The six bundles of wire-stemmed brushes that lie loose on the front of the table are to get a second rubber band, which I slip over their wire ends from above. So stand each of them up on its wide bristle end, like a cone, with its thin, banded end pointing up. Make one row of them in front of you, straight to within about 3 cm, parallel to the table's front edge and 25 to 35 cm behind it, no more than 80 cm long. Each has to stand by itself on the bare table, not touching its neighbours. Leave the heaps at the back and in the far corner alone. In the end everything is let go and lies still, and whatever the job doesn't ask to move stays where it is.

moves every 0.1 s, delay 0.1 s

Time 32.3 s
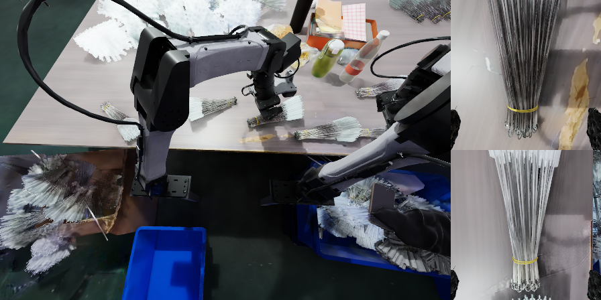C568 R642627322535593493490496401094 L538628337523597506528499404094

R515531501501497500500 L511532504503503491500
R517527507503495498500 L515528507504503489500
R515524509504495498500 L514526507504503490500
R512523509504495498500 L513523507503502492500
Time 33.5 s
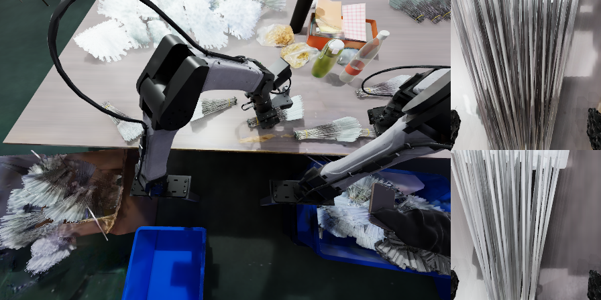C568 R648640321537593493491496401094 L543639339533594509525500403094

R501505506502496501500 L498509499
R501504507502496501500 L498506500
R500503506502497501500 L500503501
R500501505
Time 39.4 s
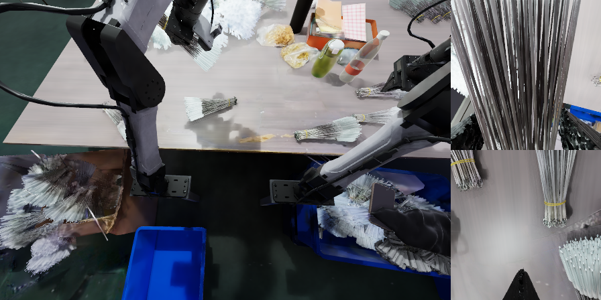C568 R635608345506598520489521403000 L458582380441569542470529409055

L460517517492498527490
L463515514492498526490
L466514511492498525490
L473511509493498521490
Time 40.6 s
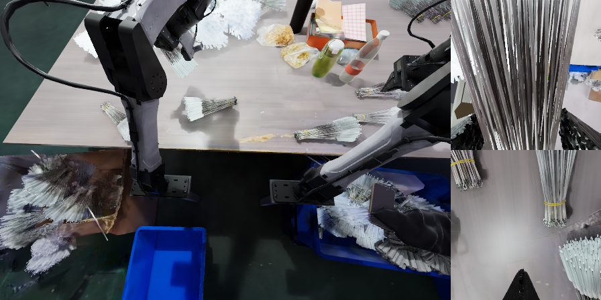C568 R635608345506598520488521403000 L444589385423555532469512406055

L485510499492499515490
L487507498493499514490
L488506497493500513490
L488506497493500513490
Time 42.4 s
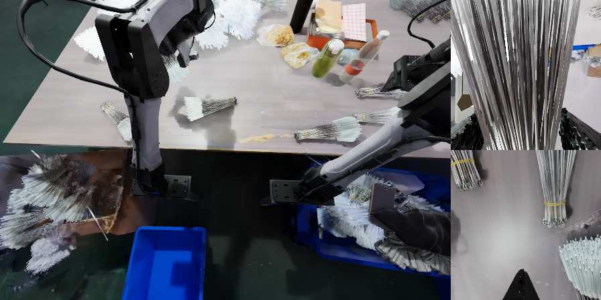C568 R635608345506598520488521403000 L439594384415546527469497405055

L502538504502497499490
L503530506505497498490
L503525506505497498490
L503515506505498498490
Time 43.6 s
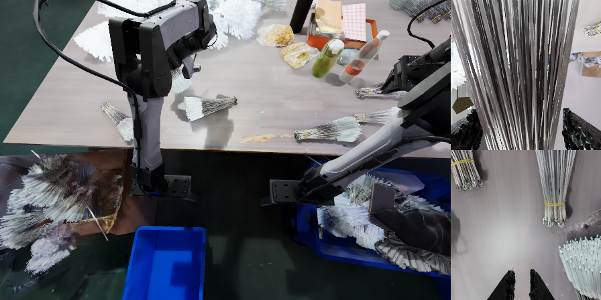C568 R635608345506598520488521403039 L439604385414544525472499404089

R500500500500500500540 L502504500
R500500500500500500540 L502504500
R500500500500500500524 L501504499
R500500500500500500508 L501504499
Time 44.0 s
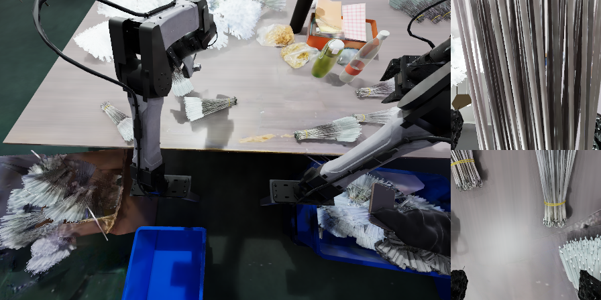C568 R635608345506598520488521403088 L439604385414544525472500404090

L501504499
L501504499
L501504499
L501504499
R503500503500499499500 L505491498499500496500
R506501506500498498500 L510477497501501494500
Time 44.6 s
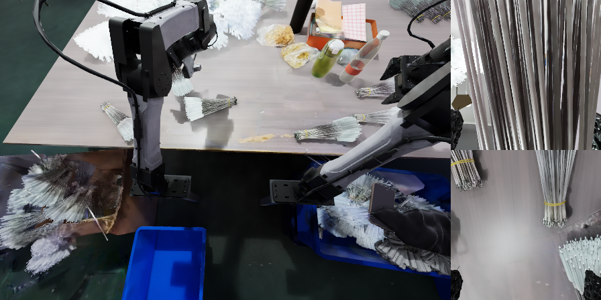C568 R635609345506598520488521403089 L439605385414545525472500404090

R508501509501497497500 L508462498503502491500
R510499511502497496500 L503451498504502488500
R512498512502496495500 L500445496504503487500
R514497513503496495500 L497437494506505485500
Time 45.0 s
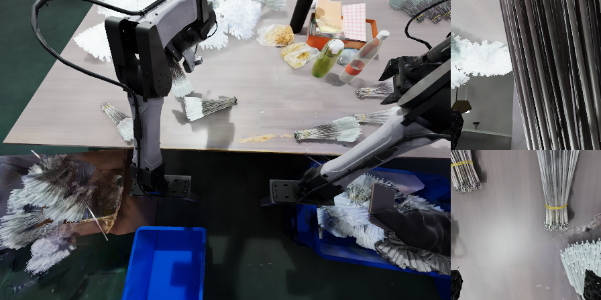C568 R636610346506598519489520403089 L442598387419553527471505404090

R514497514503495494500 L493432491508505485500
R514497514503494494500 L491430489509506484500
R513496513503495494500 L494444490508505488500
R514496514504494494500 L498448488508506489500
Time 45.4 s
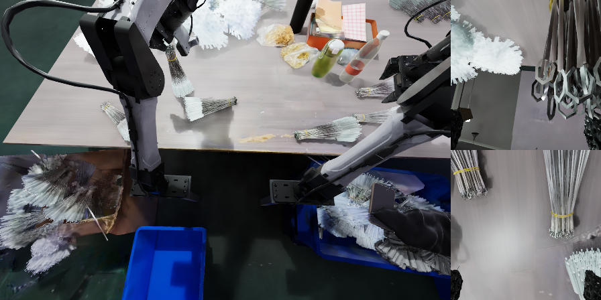C568 R639611349508598519491520402089 L440582387429561535469517406090

R515497515504494493500 L502448487509507488500
R516497516504494493500 L503444487511507487500
R517497518504494493500 L513444482514507485500
R518497519504494492500 L523449476515506485500
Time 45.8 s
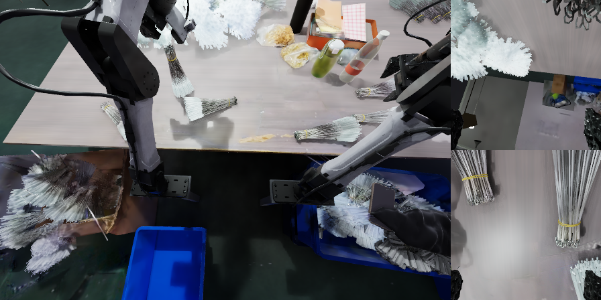C568 R641611351509598520494521402089 L442574386437566542466526409090

R517497518504494492500 L529458475514505486500
R517497517504494492500 L537476477511503487500
R517496517504494492500 L540493478509500487500
R518496517504494492500 L540503478507497488500
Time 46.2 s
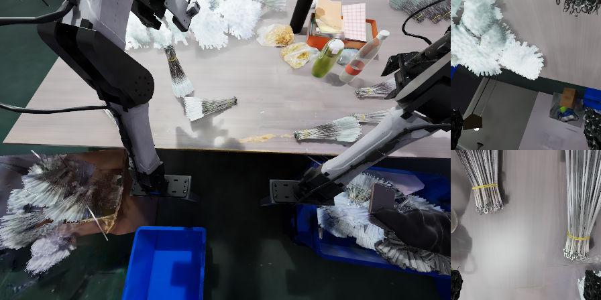C568 R644612354512597521498522402089 L452568381446567550465536414090

R515495515504495493500 L528499482507496489500
R514496515504495493500 L525498483508494488500
R515496516504495493500 L524504481507492487500
R517496518505494493500 L528510479506490485500
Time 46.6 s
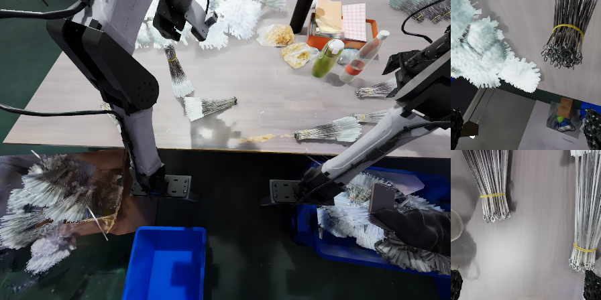C568 R647613357514596522501523403089 L462575376449571548471538412090

R515496516504495493500 L523503482507493487500
R515496516505495493500 L521505485506490484500
R517495517505494492500 L519512487504488481500
R517495518505494492500 L518511490504488481500
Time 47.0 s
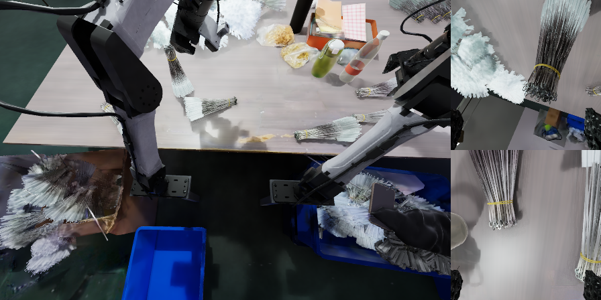C568 R649614359516596524503524403089 L469582373452576544482541410090

R518496519505494492500 L522518489502489482500
R517497518505495492500 L529521489501489483500
R518496518505495491500 L534526488500489483500
R515495516504495492500 L528518492501491486500
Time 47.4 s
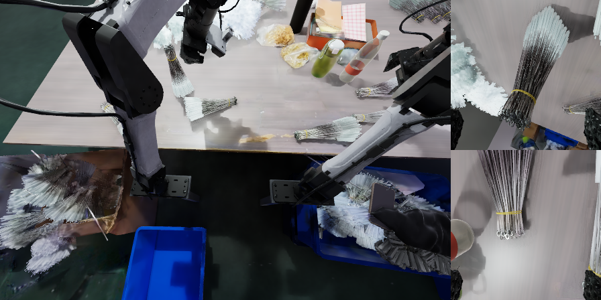C568 R652615362518595526506525403089 L475589369458582538495540408090

R516495517505495492500 L527525493499490487500
R516495518505495492500 L528529493498489487500
R517496518505495492500 L533534491497488486500
R515496516505495492500 L529526493498491489500
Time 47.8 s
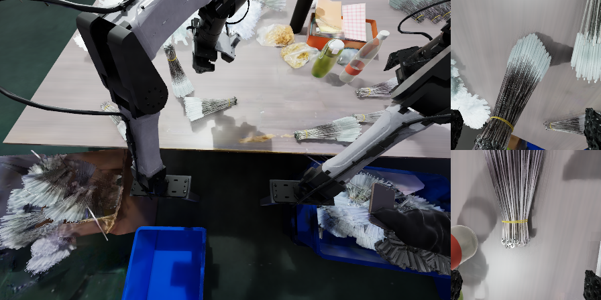C568 R654615364520594527509526404089 L480597367461586532505537407090

R516496517505495492500 L529527494498490487500
R516496517505495491500 L529528494498488486500
R517498518505495492500 L530531494498487485500
R515497516505495492500 L527525495498490488500
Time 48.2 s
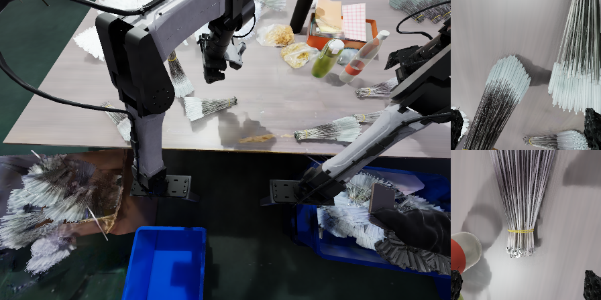C568 R656617366523593529511527404089 L487607364466591524517532407090

R514497515505495493500 L525522496499491489500
R512497513504496493500 L522518497500492489500
R511499512504496494500 L519518497499493490500
R510500511504497494500 L518517498499494491500
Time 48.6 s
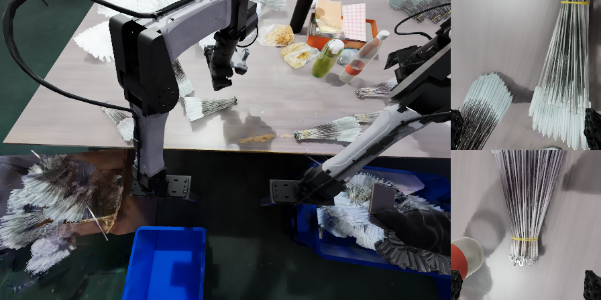C568 R657617368524592530513528405089 L491613363470593520525528407090

R509500510504497494500 L517513499500494492500
R508501509503497495500 L516511499500495493500
R507503507502497496500 L515510498500496493500
R506503507502497496500 L514510498500496494500
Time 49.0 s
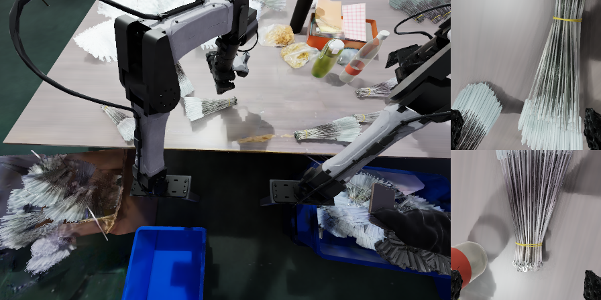C568 R658617369525591532514529405089 L493617363473594519530527408090

R506504507502496496500 L514510498500496494500
R506505507502496496500 L514508499500497494500
R506506506501497496500 L513506499500497495500
R505506505501497497500 L511504499500498496500
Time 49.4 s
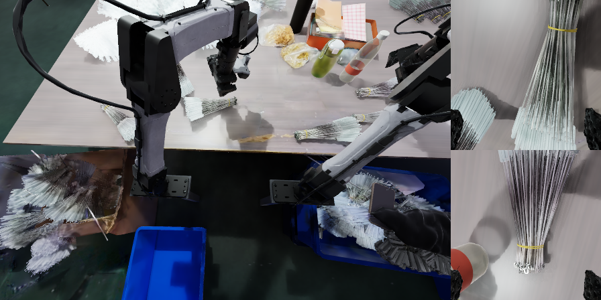C568 R659617369526591532514530406089 L494619363474595518532525409090

R505505505501497497500 L510502499500498496500
R504505505501497497500 L510501499501499496500
R504505505501497497500 L509500499501499496500
R504505504501497498500 L509500499501499496500
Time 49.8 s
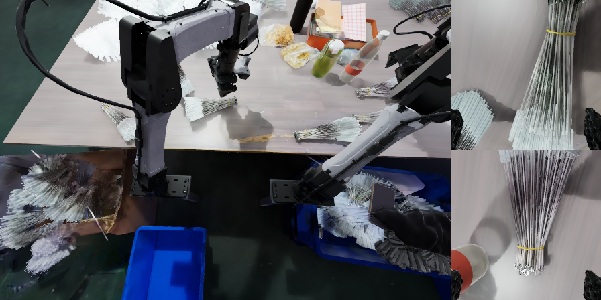C568 R659617370527591533516530406089 L494619363475595517533525409090

R503503503 L508499499501499497500
R502500502 L505498499
L502498500
L500498501
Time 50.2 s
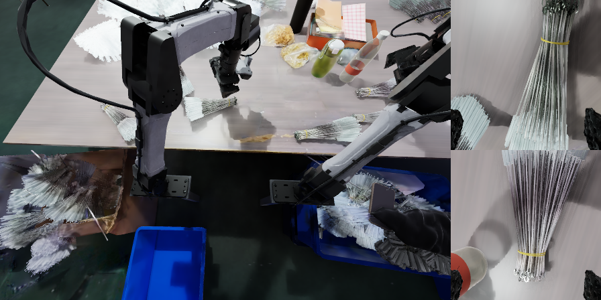C568 R660618371528590534518530406089 L496620362477596517534525409090

L500498501
L499498501
L499498500
L499498500
L499498501
L499498500
L499498500
L499498500
L499498500
L499498500
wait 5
R504512503498502502500 L507510501494501498500
R508525507495504505500 L515522502489502497500
R511537509494505507500 L521536502484503495500
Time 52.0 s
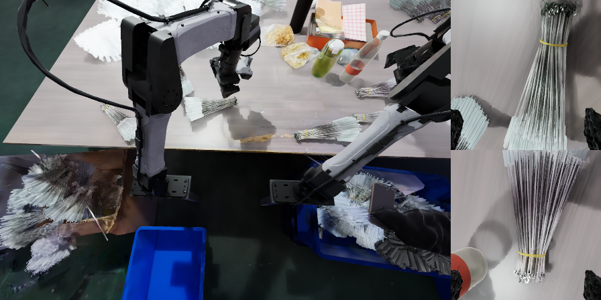C568 R661620372527591533518529406089 L498620363479596517535523409090

R511543508493507508500 L520549499479504496500
R504529501494506506500 L511541493482504498500
R503520501496506504500 L504535492485503498500
R504515502497505501500 L501530492488503497500
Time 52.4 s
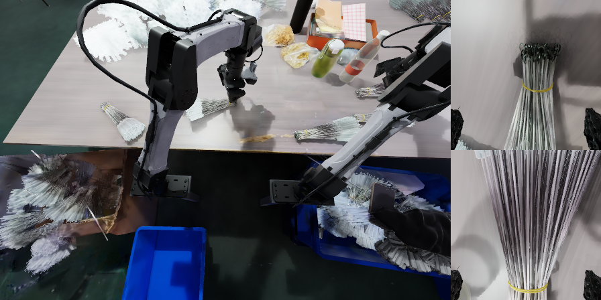C568 R663634374521594526512524404089 L504631363484599503533509406090

R506513504498505500500 L500532493490503498500
R505516503498504500500 L499536494491502499500
R504513501498504499500 L499534495492502500500
R504508502499503498500 L499530497494502500500
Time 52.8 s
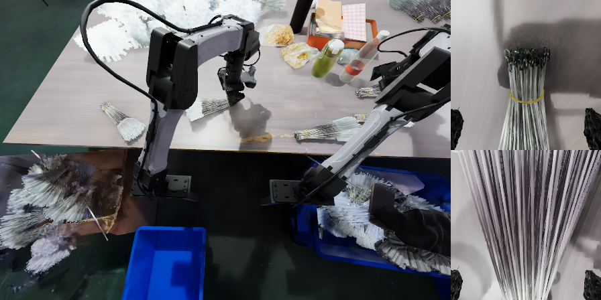C568 R663639374519595525510523403089 L504636362486599499533504406090

R504504502500503498500 L499525499495502500500
R505505502499503498500 L498522499495501500500
R504505502499502498500 L498520499496501500500
R504506501499502498500 L497520498495501501500
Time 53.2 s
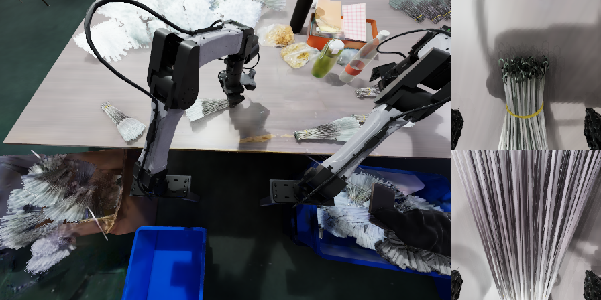C568 R663639375519595525510524403089 L504638362487599499533504406090

R504504502499502498500 L497519497495501501500
R504504502499502498500 L498517498495501501500
R504504502499502498500 L498517497495501501500
R504504502499502497500 L498517497495501501500
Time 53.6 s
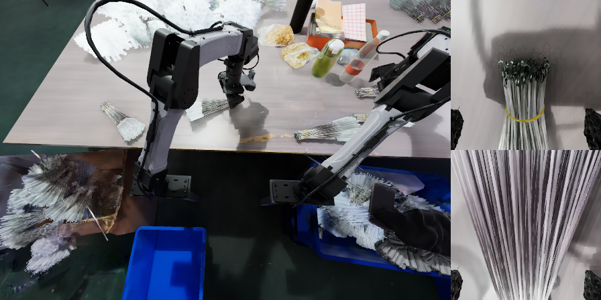C568 R663640374519595524510523403089 L504640362486599498532503405090

R504502502500502497500 L498514498496501501500
R504499503500502497500 L499509499
R502499502500501498460 L500503500499501500460
R501500500500501499460 L500500500500501500460
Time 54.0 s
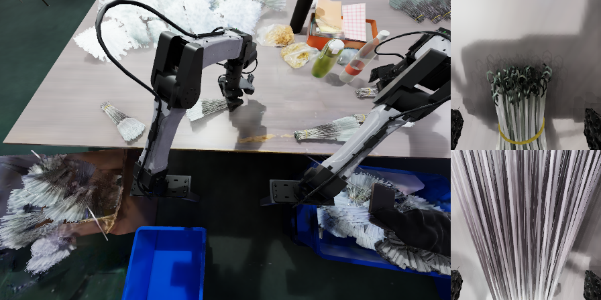C568 R664640375522595524509522403071 L503643361486599495532500405072

R501500500500500500460 L500499500500501500460
R501500500500500500460 L500499500500500500460
R501500500500500500460 L500499500500500500460
R501500500500500500460 L500499500500500500460
